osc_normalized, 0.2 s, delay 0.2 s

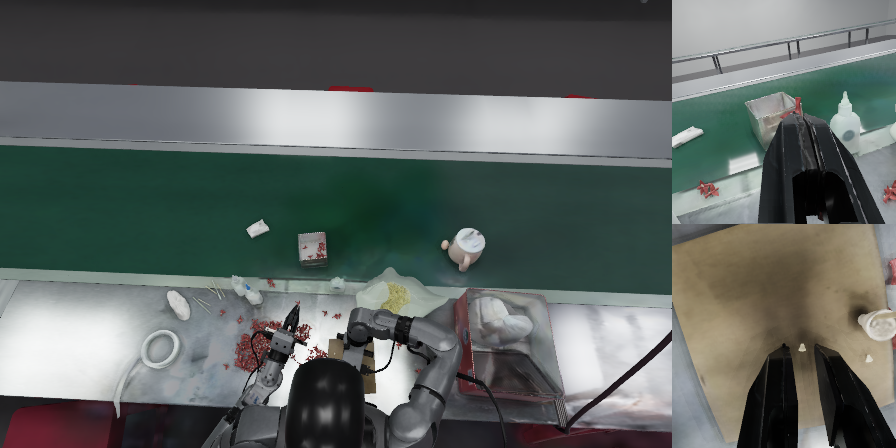R 169 -34 28, -34 10 -94, 19 98 4, 14. L 265 112 133, 96 -28 10, -26 -96 -14, 1. Camera 17 -5 1030, 49 3 -87, 6 -100 0

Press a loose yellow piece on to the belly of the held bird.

[0.000, 0.000, 0.001, 0.000, 0.000, 0.000, 1.00, 0.000, 0.000, 0.000, 0.000, 0.000, 0.000, 1.00]
